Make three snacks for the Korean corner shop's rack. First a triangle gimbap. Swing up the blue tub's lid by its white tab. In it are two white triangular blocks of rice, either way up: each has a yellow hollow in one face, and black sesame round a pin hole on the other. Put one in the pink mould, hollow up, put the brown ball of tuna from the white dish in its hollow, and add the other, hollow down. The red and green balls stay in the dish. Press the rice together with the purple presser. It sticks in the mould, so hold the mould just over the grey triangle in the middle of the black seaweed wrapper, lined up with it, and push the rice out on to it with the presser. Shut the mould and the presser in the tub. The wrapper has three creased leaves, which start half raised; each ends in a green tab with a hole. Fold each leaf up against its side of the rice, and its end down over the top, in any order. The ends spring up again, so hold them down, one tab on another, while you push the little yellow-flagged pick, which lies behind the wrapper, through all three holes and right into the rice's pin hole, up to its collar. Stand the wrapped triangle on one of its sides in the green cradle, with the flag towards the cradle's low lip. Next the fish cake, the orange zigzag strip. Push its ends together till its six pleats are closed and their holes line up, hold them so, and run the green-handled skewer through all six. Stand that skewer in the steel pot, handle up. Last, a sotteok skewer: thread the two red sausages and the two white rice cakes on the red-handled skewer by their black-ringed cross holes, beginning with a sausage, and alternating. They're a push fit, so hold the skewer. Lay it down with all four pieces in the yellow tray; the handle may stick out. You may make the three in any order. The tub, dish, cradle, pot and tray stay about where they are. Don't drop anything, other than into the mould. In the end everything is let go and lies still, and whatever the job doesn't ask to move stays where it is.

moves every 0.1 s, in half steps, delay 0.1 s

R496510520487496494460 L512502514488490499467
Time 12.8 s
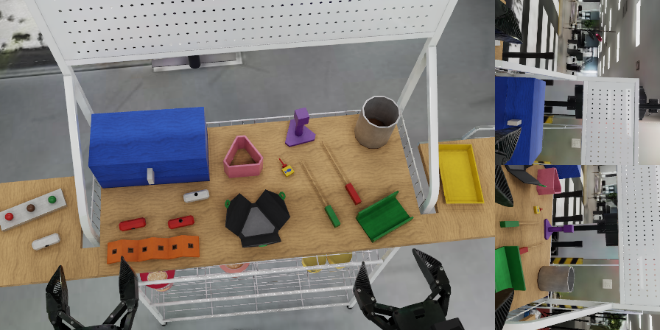C565 R562729319475511596597501525095e594706174 L436713309484494599599497516095e452709161

R491518539473494491460 L525504527476480497467
R492502553473492489460e562534586 L538488533476480495473e486532549
R490502553473492489460e566536605 L538486533476480495490e478540570
R490506551474490485460 L540488535476480495500
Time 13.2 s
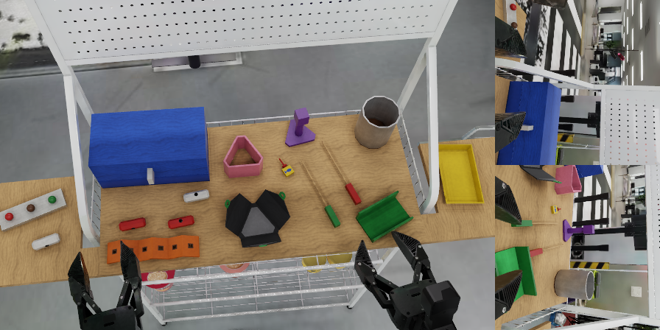C565 R561735325472532591596501529055e600711185 L440716314470512595595499531063e454713168

R490504553473492487471 L540486537476480495500
R493504556471492488483 L540488537476480495500e543550632
R493504556471492488494 L540490537477480493500e553536643
R495506556473494489500 L546508540479486487500
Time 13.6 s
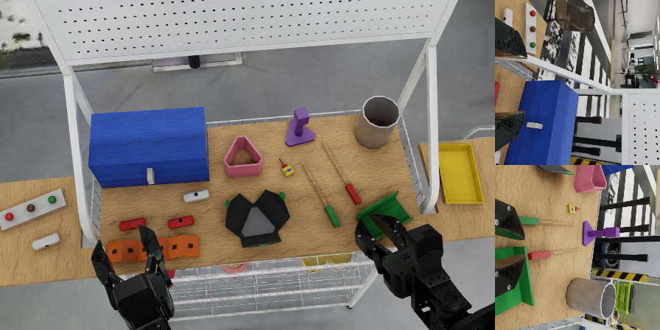C565 R558739334471555578594500535022e603718211 L447716320456531584589504546062e460723189

R492508551475494489500e493492640 L554524541482490482500
R492506535483494494500e503486595 L535524528487492488500
R499508538481494492500 L522532519504506486500
R493520541471494488500 L529552510515516476500e433496440
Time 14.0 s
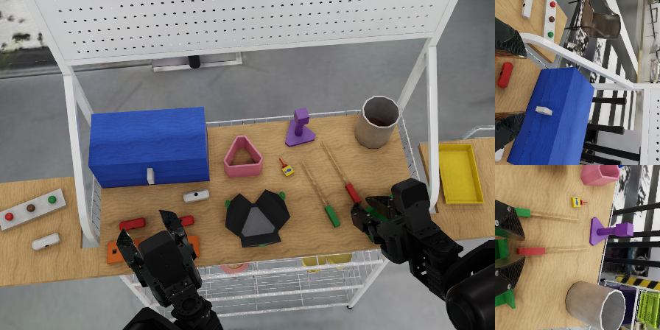C565 R557741342471569566592500540021e602717236 L456720326455544578586499550062e464725206

R503506539483498490500 L523568497513518477500e413488423
R512506520493500495500e526472537 L521566494513522479500
R503504504 L523562497498522484500
L518556500483518490500
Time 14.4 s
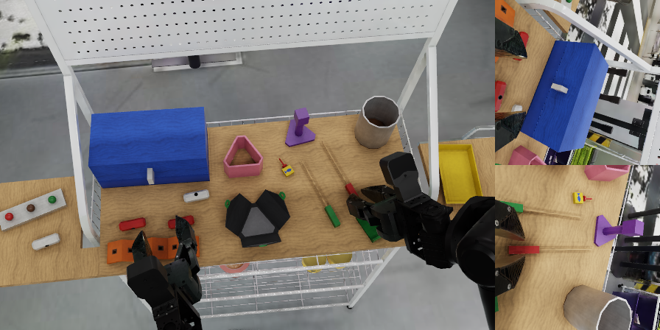C565 R556742348473576559591500542021e607711250 L462732327475542587591479536062e451723194

L509526507489512495500e457494525
Re528484503 L505514509482510500500e456496551
Re536480504 L509518509469512504500
R508504503 L508506515469510504500
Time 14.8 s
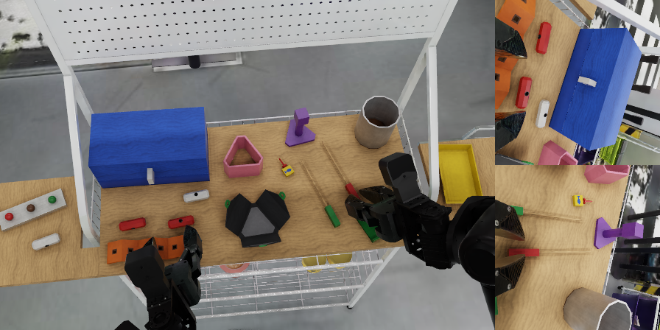C565 R556742347472576558591501542021e609709250 L465740327486556582594481529062e445722200

L506504517469508504500
L503500512481504504500e484492565
Re540474505 L500498514485504504500e473486559
Re546468505 L505510507475506505500
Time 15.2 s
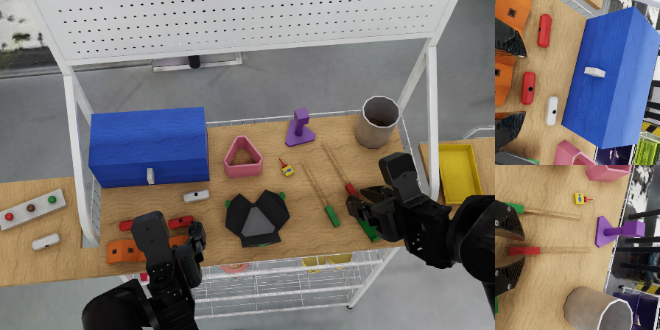C565 R555742347472576558591501542021e611708250 L467741329488570570596489527062e446722217

R510504501 L507504511479506504500
R498502496 L505504513479504504500e460470564
L505508509475506505500e347408582
Re537470506 L499508510479506508500e351390581
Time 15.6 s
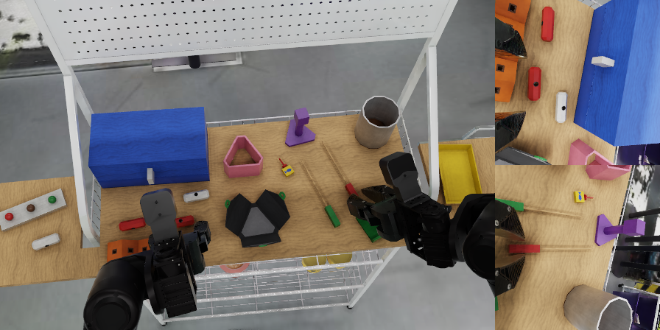C565 R556743348473576558591500542021e615705251 L470742330490581558597494524062e440717229

Re536470506 L489508505489502509500
R508502503 L502502502
hold
hold
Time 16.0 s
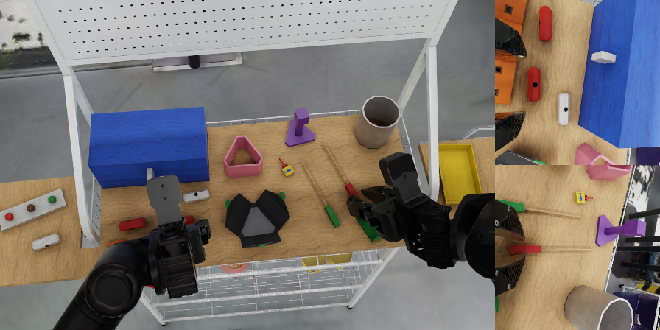C565 R556743347473577558591500542021e619702251 L469743331488584552597500522062e424705238

hold
hold
hold
hold
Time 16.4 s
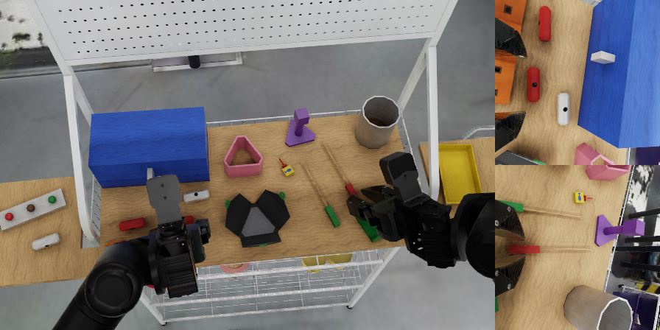C565 R556743348473576558591500542021e619702251 L469743331488584552597500523062e424705238

hold
hold
R497514508 L499514508
R494524515 L496524514
R490526515 L497526512
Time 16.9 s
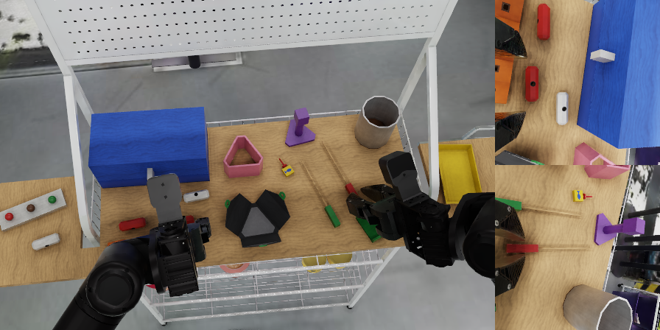C565 R556744349473576559591500542021e619702252 L469744332488584552597499523062e424705238

R490518513 L497522510e489488505
R491512507e505492507 L499514506e485484506
R493510507e505492505 L493510505
R499512508 L497510506
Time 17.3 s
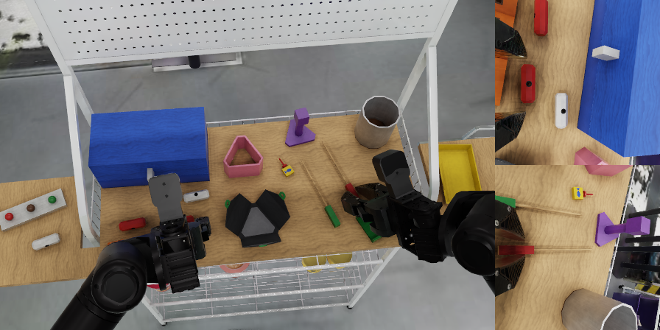C565 R555748351473576558591500542021e619701253 L469748334488584552597499523062e423704239

R495512507 L495512507
R493512507 L495510507
R491512507 L497510506e489488505
R494506503500500502479 L498506504502500502477e487486507
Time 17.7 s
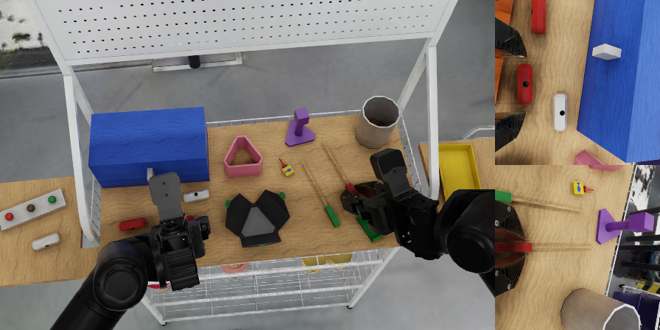C565 R555750353473577559591500542021e619701254 L469750335489585552597499523062e423703240

R496502502500500502479 L496502502502500502477
R496500500500500502486 L500500500500500500483
R498500500500500500489 L498498500500500500491
R498500500500500500489 L496500502500500500491
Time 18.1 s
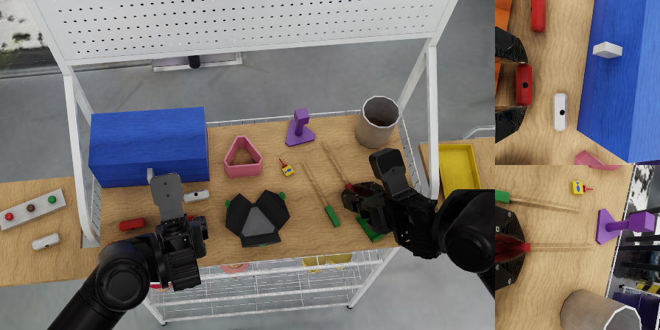C565 R554750353473576559591500542011e618701254 L469751335488584552597500523049e421702240

R496500498500500500489 L498500502500500500491
hold
hold
hold
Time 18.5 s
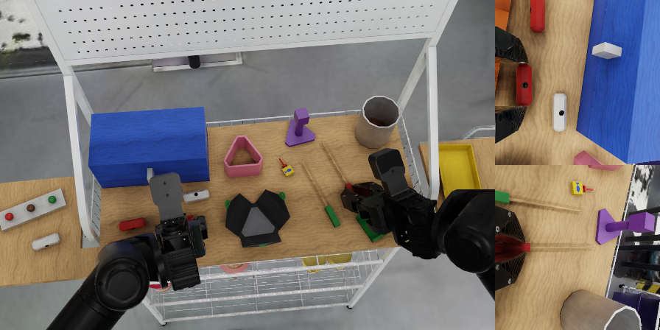C565 R554750353473576559591500542011e619700254 L468751335488584552597500523049e421701240

R490470497502490502490 L503466494508506497490
R483438494503480504490 L509430491515510494490
R480440498507470505490 L516434486521516490490
R474464495509464507490 L522456483527522489490
R473482489507464505490 L519470476527522489490
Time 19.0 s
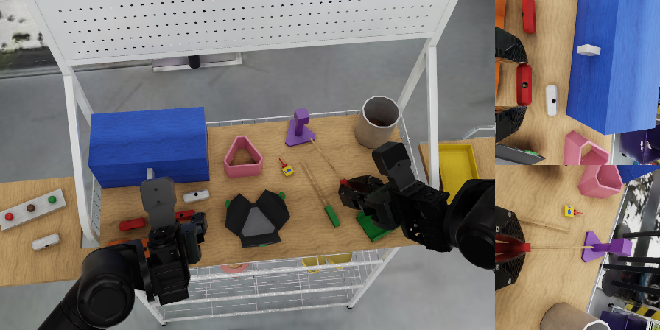C565 R550741352460573555582503556011e623695256 L470740334497577563599492513049e415699235

R473482489507464505490 L523466477527522489490
R475480491507462507490 L521466478527522489490
R477482489507464507490 L521468478525522489490
R479484491507464505490 L519470478525522489490
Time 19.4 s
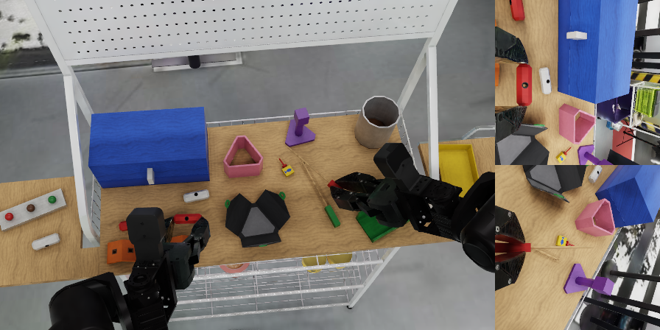C565 R542737349440567544561503579011e629688257 L475732330517560578598483492049e405694220

R479486491507464505490 L519470478526522487490
R481484494507466505490 L517472476525522489490
R481486492507464507490 L517474476525520489490
R481484494507464507490 L517474478525520489490
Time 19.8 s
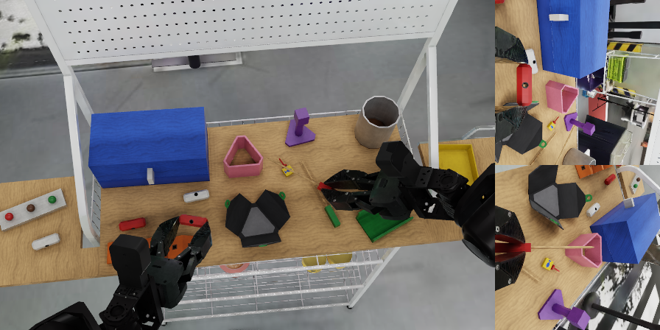C565 R537733347428562531540501592011e630684258 L478725327532543584594479475049e399688210

R483488494507466505490 L517474478525522489490
R477484493507464507490 L515474480525522489490
R479484493507464507490 L512476481525520489490
R480484496507466507490 L512476481525520489490
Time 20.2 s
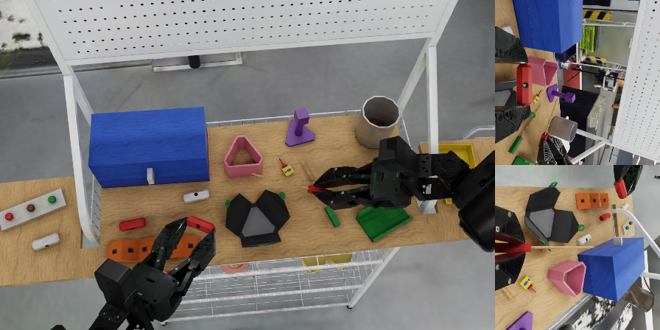C565 R532730344419557512513497599011e627684262 L482718323549522584587479455049e397684204

R478484495507466507490 L512476481525520489490
R478484495507464507490 L512476481526520487490
R478484495507464507490 L515476480526520487490
R478484497507466507490 L514476482525520489490
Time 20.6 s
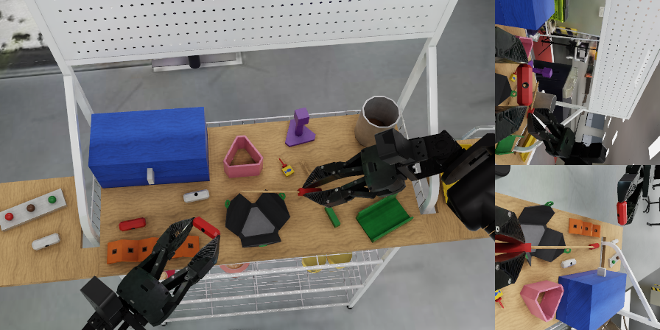C565 R527726341415552492486492599011e620685269 L486711319563501577576483438049e399687201

R478484497507466507490 L514472482525520489490
R480486498505470505490 L521480496521514490490
R486488500504478502490 L525494507513510493490
R490490501504482502490 L525498509509508495490
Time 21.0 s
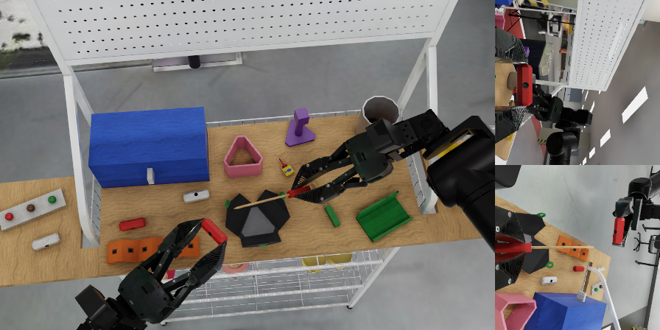C565 R522722339417549473462486591011e608685277 L491706317573483567566489425049e404695202

R492494501504486502490 L519496508508506497490
R492496499504488502490 L512498503
R492494499504486502490
R490492499504486502490
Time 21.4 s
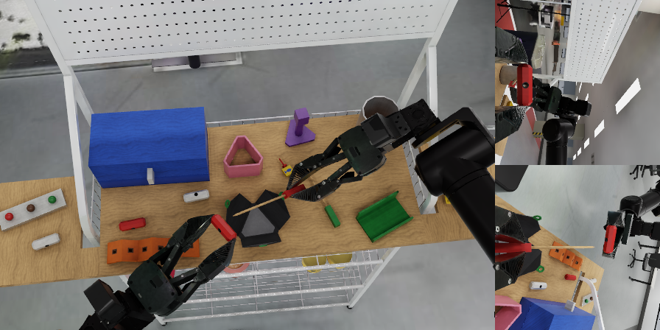C565 R520721338419548466454483587011e601684281 L493706318574480564564491423049e407699204

R490492499502488502490
R492494499502486502490
R494496501502492500490
R500498504e495488507
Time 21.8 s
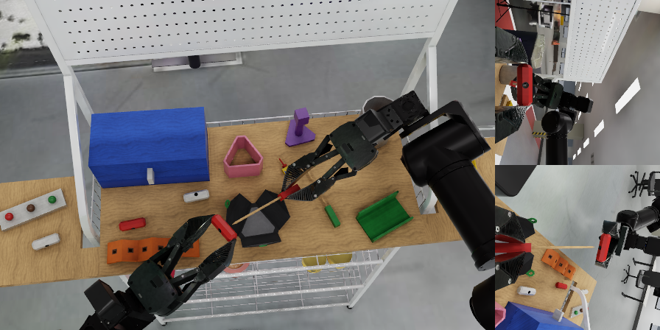C565 R518719337422547458445481581011e593682284 L493706318574480564564491423049e407699204

R506500503
R504500500
hold
hold
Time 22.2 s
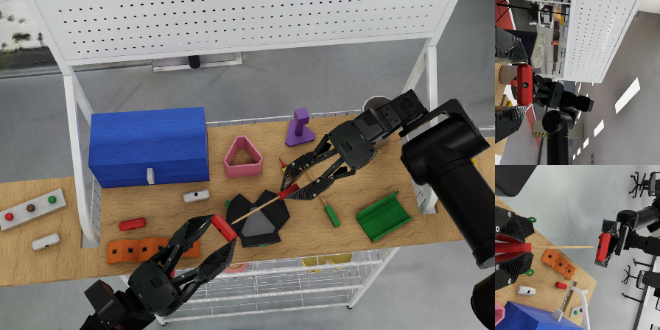C565 R518719338422547459445481581011e593681285 L493706318574480564564491423049e407699204

hold
hold
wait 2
L502502504500498500490
L505506507498496502490
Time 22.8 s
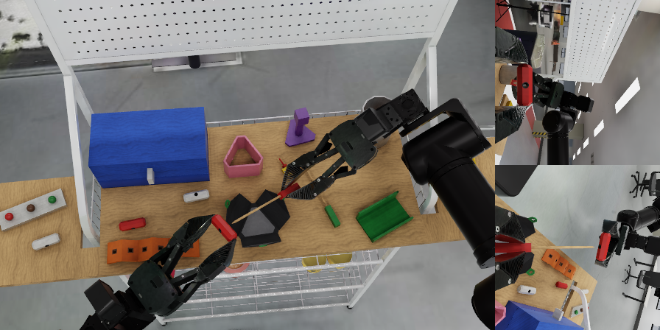C565 R518719338422547459445481581011e593681285 L493706318574480564564491423049e407699204

L507506507
L511504507
L511504509
L509508509
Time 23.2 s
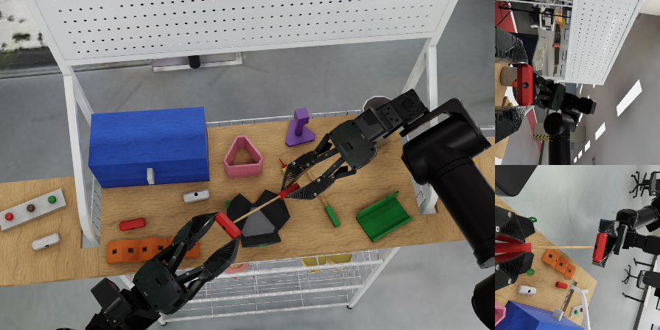C565 R518719338422547459445481582011e593681285 L495707319573481565565491424049e408701205

L509508509
L511506509
L511506509
L511506509
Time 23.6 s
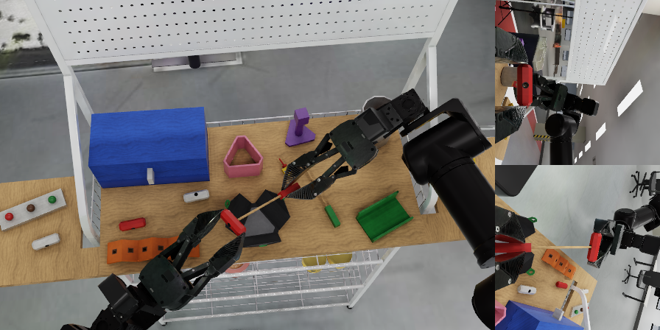C565 R518719338422547459445481582011e594681285 L497708321573481565565491425049e410703206

L511506507
L511506507
L511506509
L511506509
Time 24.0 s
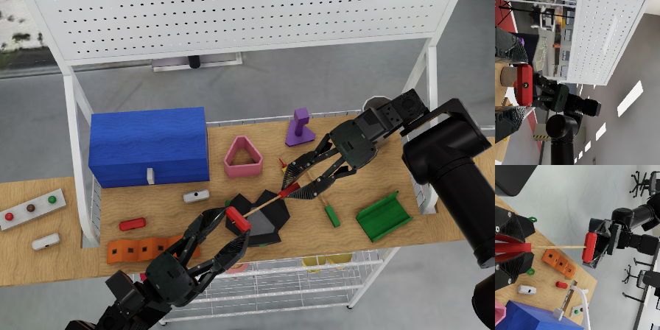C565 R518719338422547459445481582011e594681285 L499709323573481565565491425049e412704208

L511506509
L509506507
L509506507
L511506509
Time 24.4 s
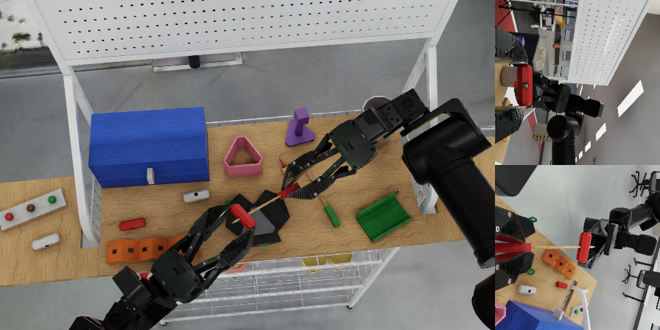C565 R518719338422547459445481582011e594681285 L501710325573481565565491425049e414706209

L511506509
L511506509
L511506509
L511506509
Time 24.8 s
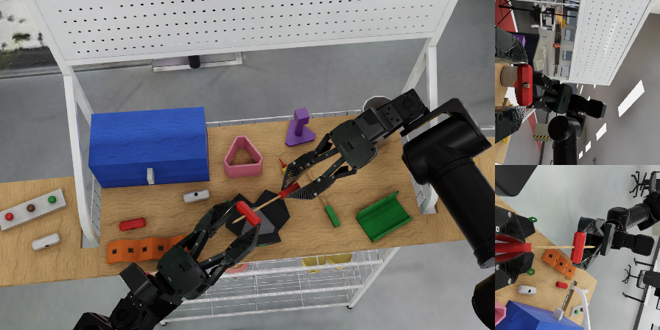C565 R518719338422547459445481582011e594681285 L503711326573481565565491425049e416708211

L511506509
L511506509
L511506509
L509506507
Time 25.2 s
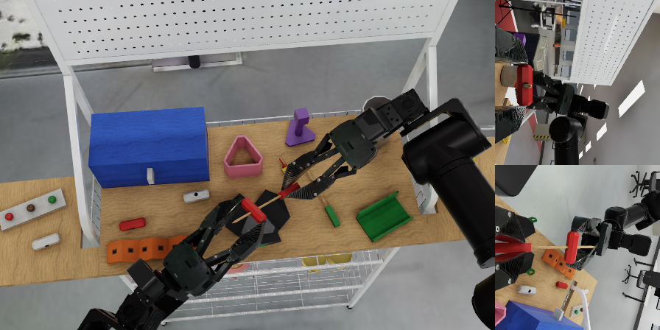C565 R518719338422547459445481582011e594681285 L506712328573481565565491425049e418709213

L509506507
L509506509
L511506509
L511506509
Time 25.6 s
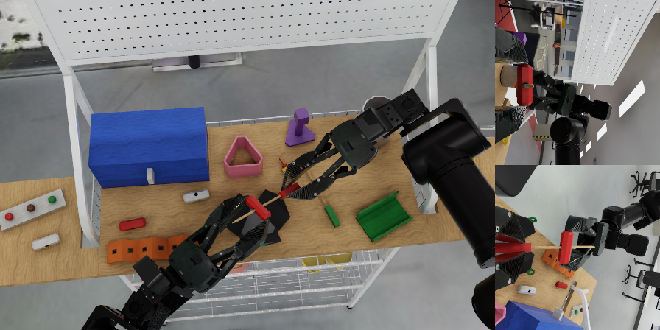C565 R518719338422547459445481582011e593681285 L508713330573481565565491425049e420711214

L511506509
L511506509
L511506509
L511506509
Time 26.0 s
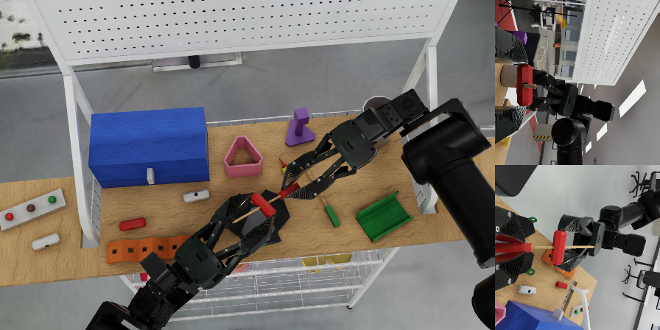C565 R518719338422547459445481582011e593681285 L510714331573481565565491425049e422712216

L511506509
L509506507
L505504505498500500514
L502502502498500500514
